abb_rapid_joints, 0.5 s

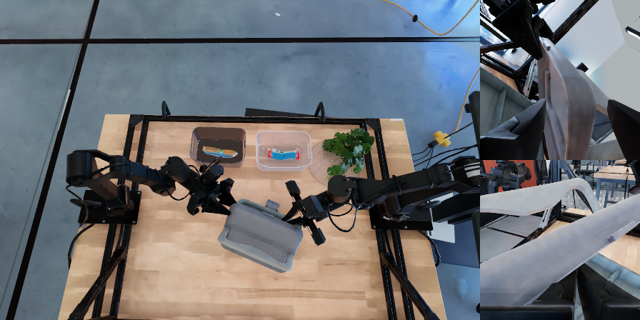R joints 5 73 35 26 -19 -5, -87 -66 223, -40 89 -21, 91 41 1, 0. L joints 13 91 27 75 47 -53, -49 72 231, -58 -81 12, -52 48 71, 45. Camera -253 37 1066, 39 2 -92, 2 -100 -1
T_ROB_R: MoveAbsJ [4.9,73.4,34.6,25.6,-19.4,-5.4], vmax, fine, tool0;
T_ROB_R: g_MoveTo 0.0;
T_ROB_L: MoveAbsJ [12.8,90.7,26.7,74.7,47.1,-53.2], vmax, fine, tool0;
T_ROB_L: g_MoveTo 45.0;

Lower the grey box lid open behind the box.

T_ROB_L: MoveAbsJ [12.2,91.0,27.0,74.3,46.3,-52.9], vmax, fine, tool0;
T_ROB_L: g_MoveTo 24.8;
